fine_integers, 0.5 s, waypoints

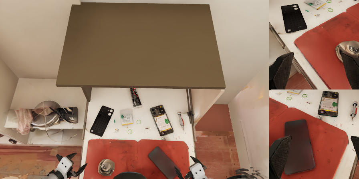R 181 -225 114, 77 46 -45, 51 -86 0, 82. L 194 234 101, 67 -57 -48, -64 -77 2, 65. Camera 19 -3 1126, 46 0 -89, 1 -100 1
18089,-22479,11378,-23703,-6538,-14657,8220,19358,23421,10094,22910,-8138,13511,6511

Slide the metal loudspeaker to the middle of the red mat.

19107,-17516,6559,-24350,-8410,-12084,8220,16731,19361,6924,21976,-11743,10955,5125
